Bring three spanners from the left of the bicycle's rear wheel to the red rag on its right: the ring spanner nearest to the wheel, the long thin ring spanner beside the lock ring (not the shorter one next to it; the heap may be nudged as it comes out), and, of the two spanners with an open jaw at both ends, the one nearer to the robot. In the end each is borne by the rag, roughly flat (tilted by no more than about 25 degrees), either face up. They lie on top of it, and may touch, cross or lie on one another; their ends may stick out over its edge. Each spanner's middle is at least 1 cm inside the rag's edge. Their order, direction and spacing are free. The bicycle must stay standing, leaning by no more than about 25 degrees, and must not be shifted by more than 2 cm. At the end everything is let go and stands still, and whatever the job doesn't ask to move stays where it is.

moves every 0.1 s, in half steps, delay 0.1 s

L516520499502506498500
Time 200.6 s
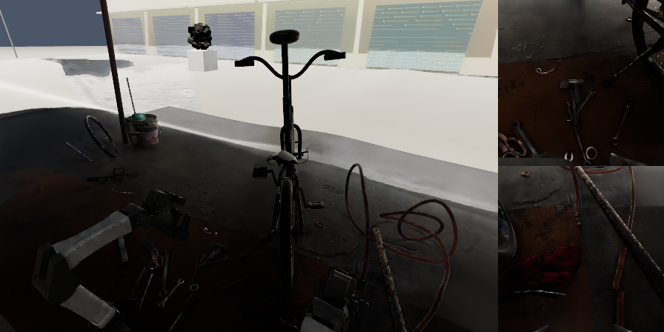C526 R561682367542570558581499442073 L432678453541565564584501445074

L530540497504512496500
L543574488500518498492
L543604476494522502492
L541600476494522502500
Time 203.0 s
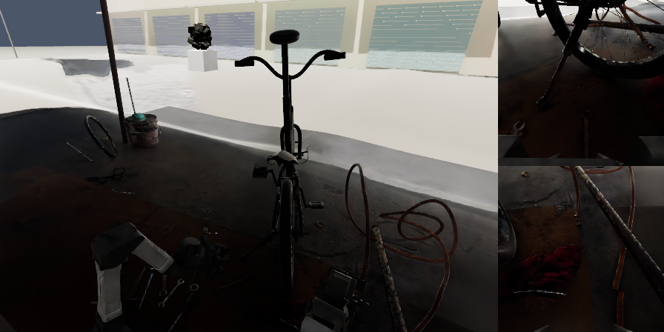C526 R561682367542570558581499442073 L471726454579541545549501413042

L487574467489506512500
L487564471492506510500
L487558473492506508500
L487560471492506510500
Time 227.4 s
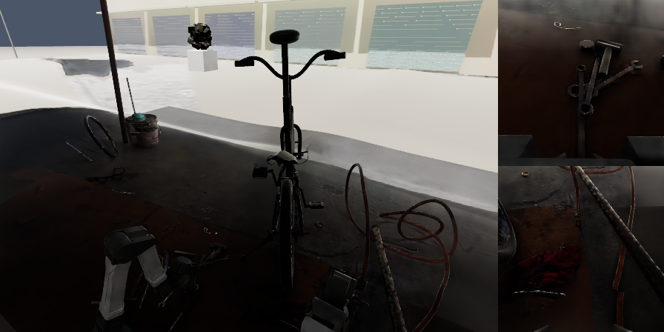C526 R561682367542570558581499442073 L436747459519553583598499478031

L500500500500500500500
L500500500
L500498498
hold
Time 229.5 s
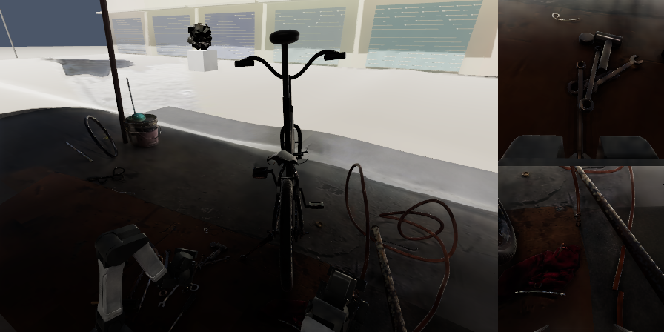C526 R561682367542570558581499442073 L436745458517561578597501477006

L504490508
L502492506
L500494504
L500496504
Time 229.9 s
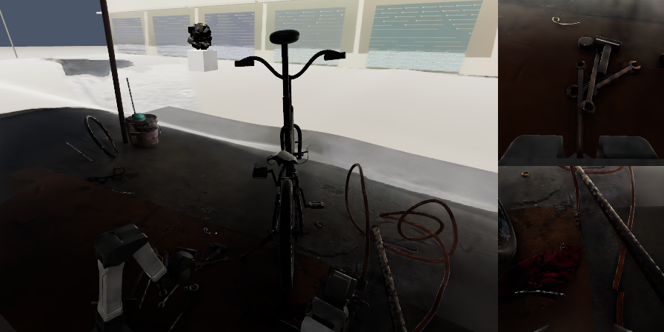C526 R561682367542570558581499442073 L436744459518559579597500477006

hold
hold
hold
hold
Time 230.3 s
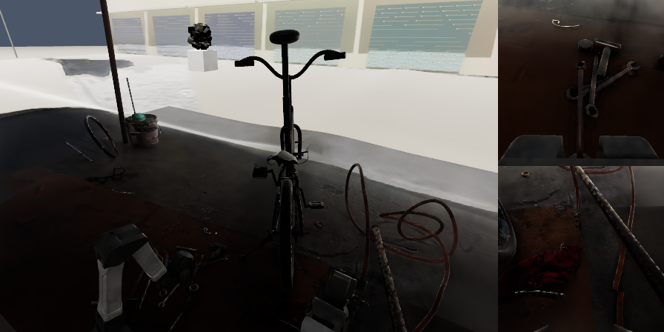C526 R561682367542570558581499442073 L436744459518558579597500478006

hold
hold
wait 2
L496480496
L494458494
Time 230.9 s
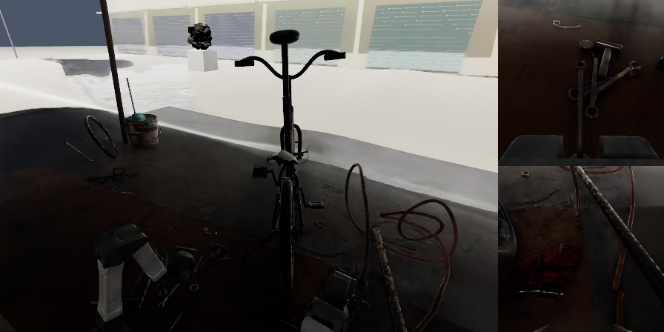C526 R561682367542570558581499442073 L436743459518558579598500478006

L503426484500504500495
L515406481502508498495
L539430468504516496495
L564462453506526494495
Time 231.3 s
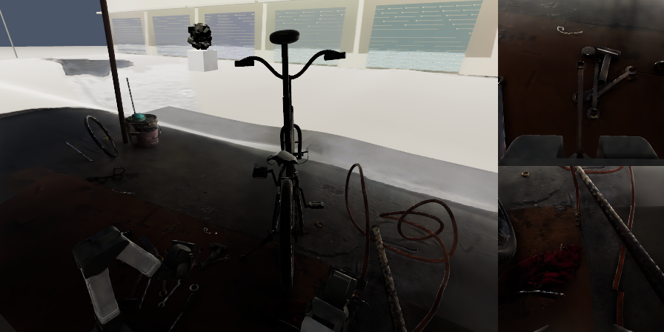C526 R561682367542570558581499442073 L435732457518559579597501477006

L569496437500530498495
L563512431498530502495
L561514429500530502495
L561516429500530502495
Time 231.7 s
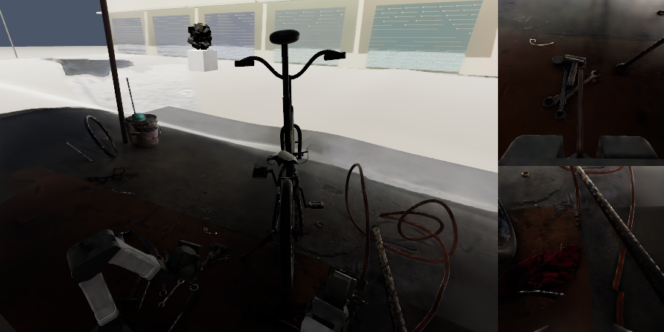C526 R561682367542570558581499442073 L447727450532555577593499463006

L555522426498530504495
L551530426498530506495
L551532428498530506495
L549538426498530508495
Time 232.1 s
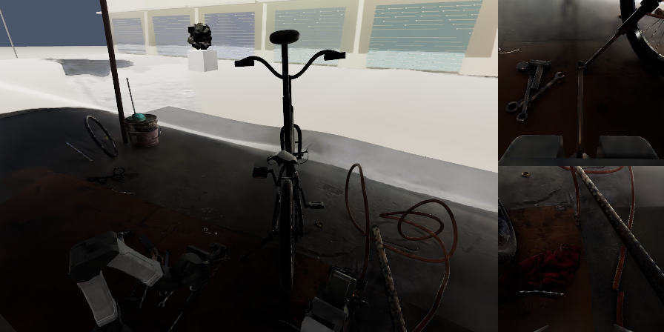C526 R561682367542570558581499442073 L459726440546552572585496448006

L549540426498530510495
L553536428500532510495
L557532430500532508495
L565524431502534506495
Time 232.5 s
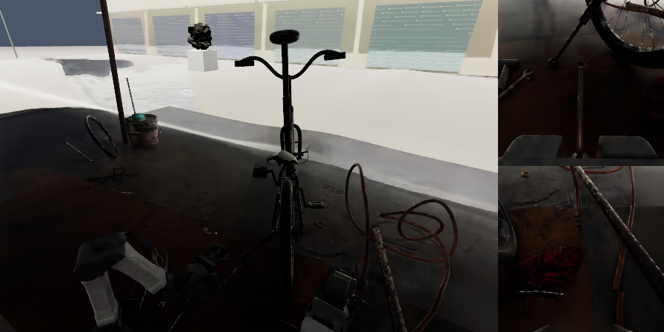C526 R561682367542570558581499442073 L468729430556552565577497436006

L569520431502534504495
L569522427502536506495
L567526427500536506495
L565526427500536506495
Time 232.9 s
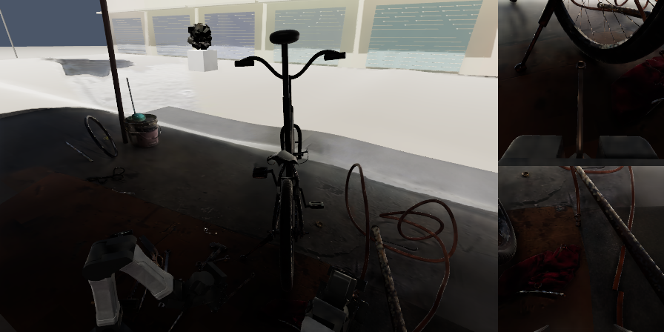C526 R561682367542570558581499442073 L480729421566549557567498425006

L569526429502538506495
L573526431502538506495
L575528433502538506495
L579528443502538506495
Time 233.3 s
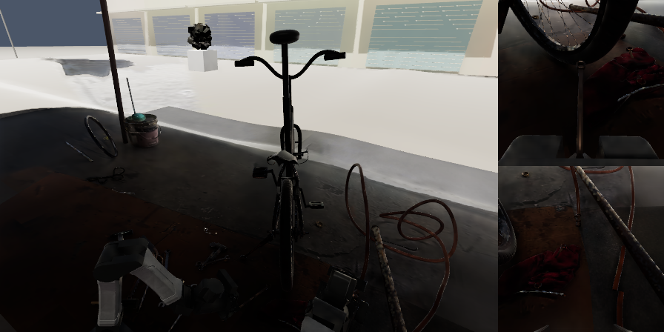C526 R561682367542570558581499442073 L493730411575548546553498415006

L582530454502536506495
L582530462502536506495
L581530476502534506495
L581532490500530506495
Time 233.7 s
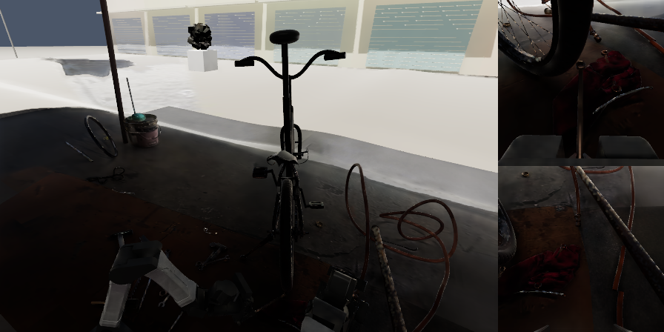C526 R561682367542570558581499442073 L506730408580546537543499410006

L576534499500528508495
L569538515500524510495
L563540525500520510495
L557540525500518508495
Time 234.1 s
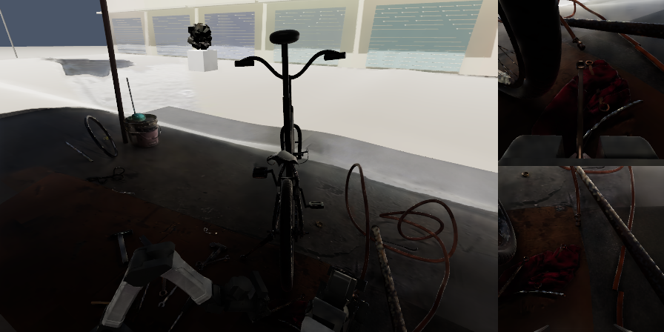C526 R561682367542570558581499442073 L520730410584545530534499406006

L541538514500516508495
L528550503498516508495
L518560499498514510495
L514568497498514510495
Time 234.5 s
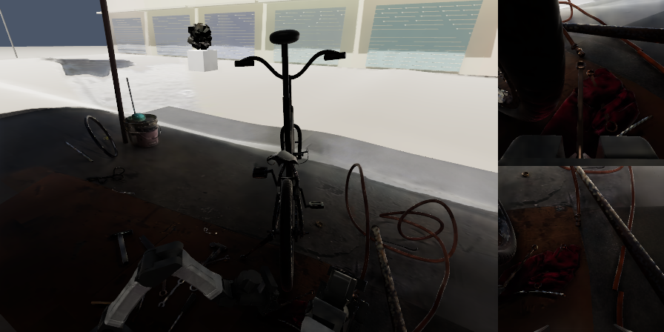C526 R561682367542570558581499442073 L528731415586544527530500405006

L510564498498512510495
L508556496498510508495
L508548496498510506495
L508544496500510506495
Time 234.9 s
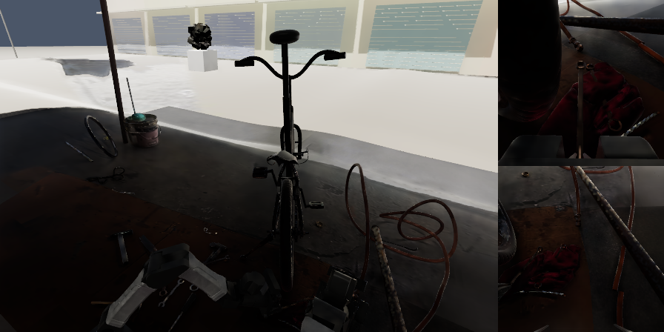C526 R561682367542570558581499442073 L530736416585546525528500404006

L508546496500508506495
L506548498500508506495
L502546496498508508495
L498542494498508508495
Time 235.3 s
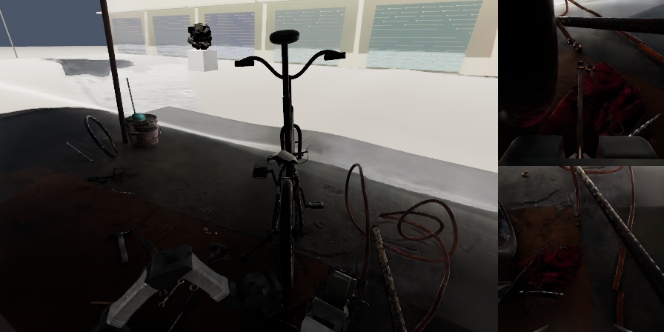C526 R561682367542570558581499442073 L532737417586545524527500404006

L498538494498508506495
L496538492498508508495
L496538490498506508495
L494538492498506508495
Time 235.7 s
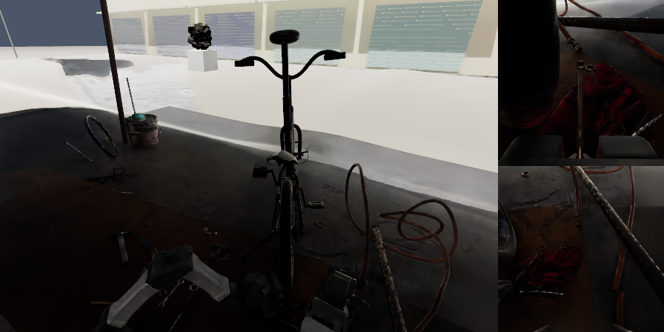C526 R561682367542570558581499442073 L533738418586545524527500404006

L492534492498506508495
L494524494498504506495
L496512496
hold
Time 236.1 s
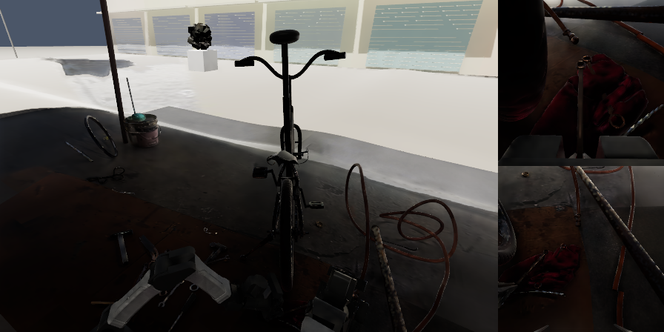C526 R561682367542570558581499442073 L532742416585548521524500403006

hold
hold
L500500502500500500517
L500500502500500500517
L500500502500500500515
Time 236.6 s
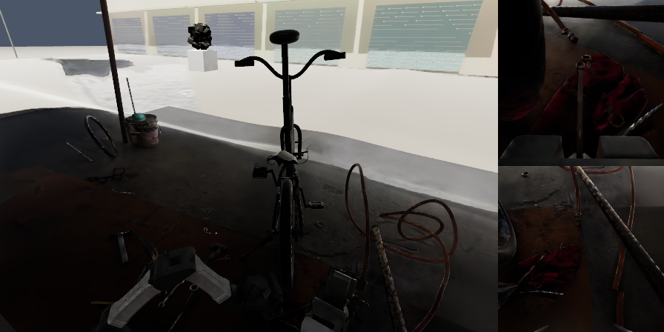C526 R561682367542570558581499442073 L532742416585548521524500403016

hold
hold
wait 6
L496478498
L494456498
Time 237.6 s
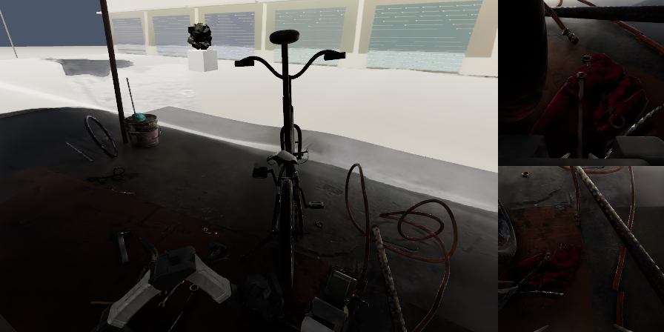C526 R561682367542570558581499442073 L532742417585548521524500403022

L475428487502496498500
L463394478502494492500
L441392469503488488507
L427414469502484490507
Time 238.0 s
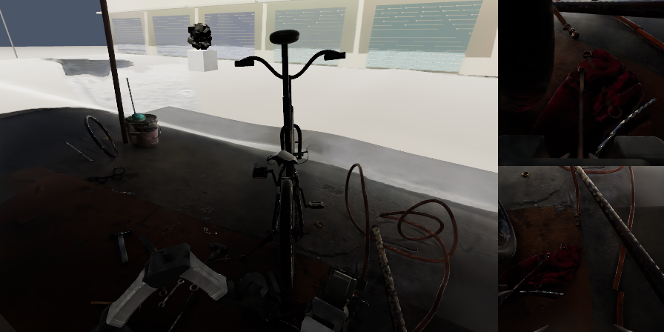C526 R561682367542570558581499442073 L526734416584550522526500403025

L420452462500482496500
L411478476498480502500
L406482494498476502500
L408474508498474498500
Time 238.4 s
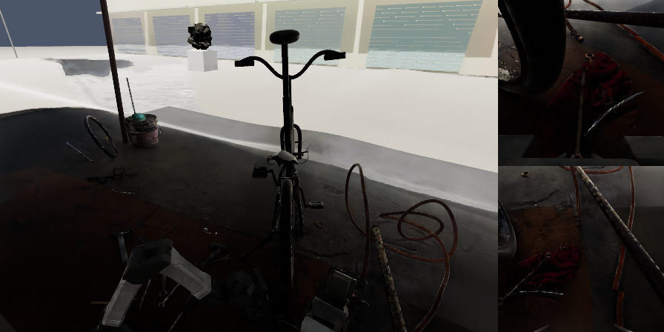C526 R561682367542570558581499442073 L515731411582551527531500405029

L411470520498472496500
L411472526498472496500
L411480530496472498500
L406484538496472498500
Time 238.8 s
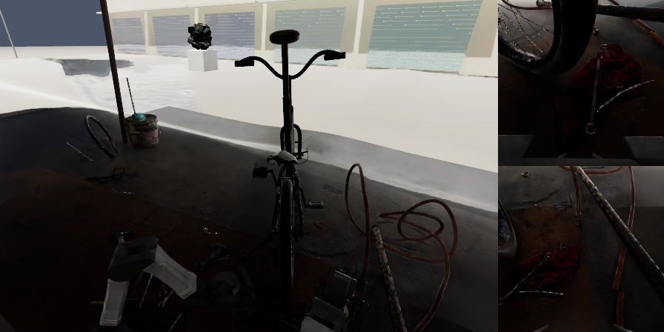C526 R561682367542570558581499442073 L501729413578552534540500408029

L404486540496472500500
L404490536496474500500
L404492534498474502500
L402494532496474502500
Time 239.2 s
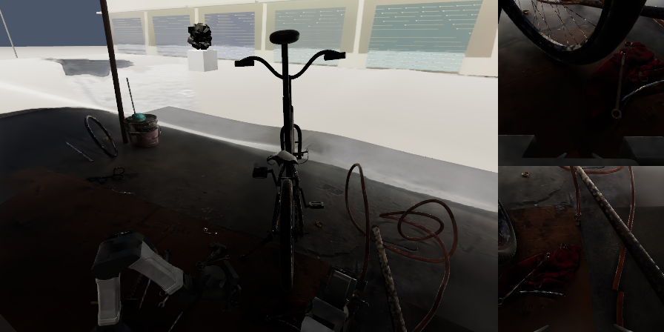C526 R561682367542570558581499442073 L488727419573554542551499414029

L402496532496474502500
L402496532496474502500
L403498530498474502500
L403500528498474502500
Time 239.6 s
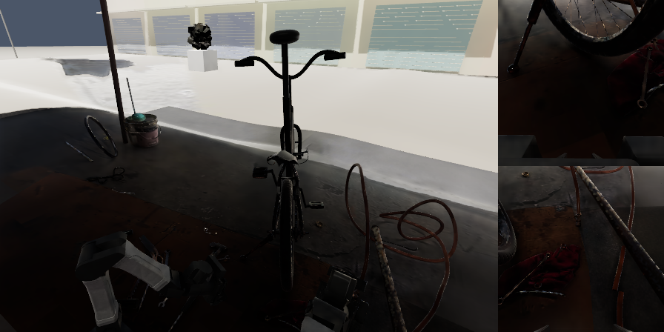C526 R561682367542570558581499442073 L474727425567556549560498420029

L403500530498474502500
L401502530496476502500
L403502528496476504500
L405504524496478504500
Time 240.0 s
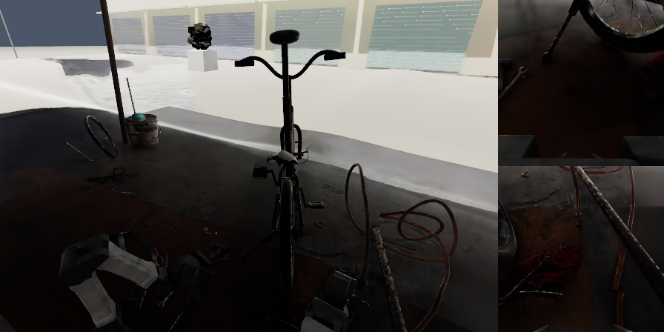C526 R561682367542570558581499442073 L459726431558558557570499429029

L409504520496480502500
L409506518496482502500
L409508516496484504500
L411510516496486504500
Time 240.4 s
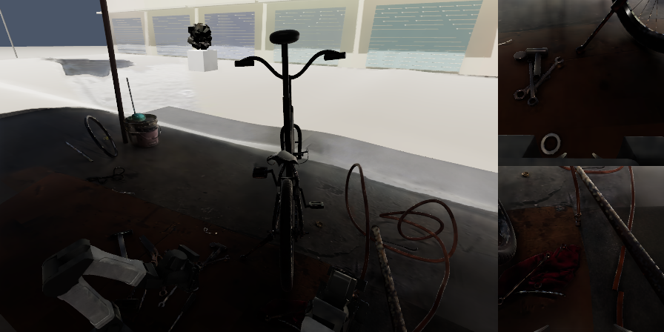C526 R561682367542570558581499442073 L445725437549560563580499439029

L413512514496486504500
L413516512496486506500
L415522510494488506500
L422524509494488506500
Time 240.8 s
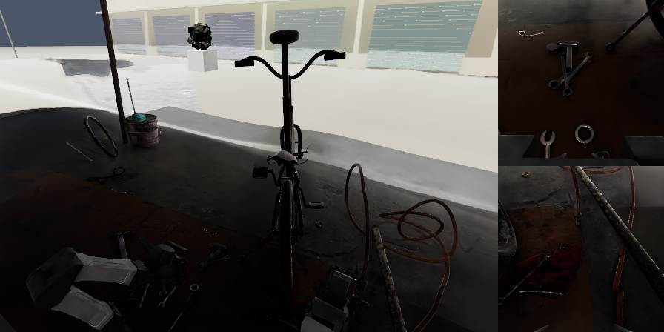C526 R561682367542570558581499442073 L431725442540562567586499449029

L444522500496494504500
L466534490496498502500
L479544487
L481550485496498502500
